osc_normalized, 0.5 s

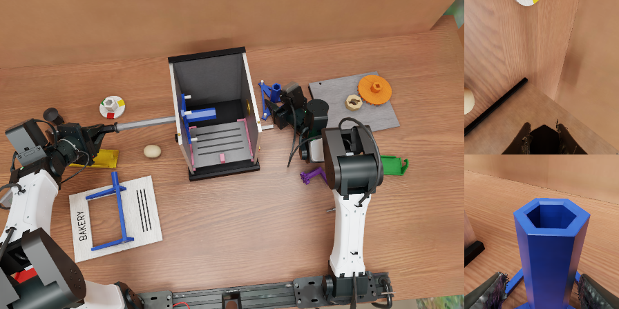R 553 -175 27, 83 49 -27, 51 -86 -2, 46. L 432 300 158, 69 -44 -57, 65 6 75, 18. Camera 54 -9 947, 34 -2 -94, -9 -100 -1

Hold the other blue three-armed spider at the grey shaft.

[0.001, 0.000, -0.026, 0.004, 0.005, 0.006, 0.00, 0.000, 0.000, 0.000, 0.000, 0.000, 0.000, 0.76]
